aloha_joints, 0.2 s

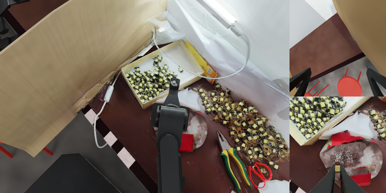R joints -32 15 41 -93 -30 -11 85, 470 -61 97, 33 21 -92, 53 -85 0, 9. L joints 85 -77 -71 137 74 19 -80, 342 287 376, 58 -3 -82, -54 -76 -36, 99. Camera 228 -173 845, 30 26 -92, 66 -75 0
[1.492, -1.349, -1.242, 2.398, 1.286, 0.337, -1.402, 0.99, -0.562, 0.266, 0.722, -1.628, -0.520, -0.186, 1.483, 0.09]

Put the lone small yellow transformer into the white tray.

[1.487, -1.348, -1.246, 2.405, 1.280, 0.345, -1.399, 0.99, -0.640, 0.220, 0.831, -1.549, -0.541, -0.269, 1.457, 0.03]
